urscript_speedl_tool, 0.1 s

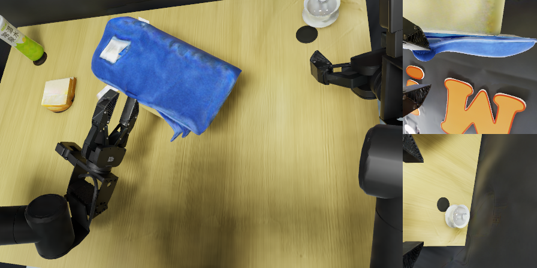R 148 498 318, -15 60 79, 98 2 18, 108. L -303 498 267, 46 -30 84, -23 -95 -22, 53. Camera 712, -24 92 31, 97 25 0

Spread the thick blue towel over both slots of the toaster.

speedl(in_tool([0.000, 0.000, 0.000, 0.00, 0.00, 0.00]), a=5) # right
rq_move(0) # right
speedl(in_tool([-0.003, 0.034, -0.034, -0.07, 0.03, 0.03]), a=5) # left
rq_move(31) # left
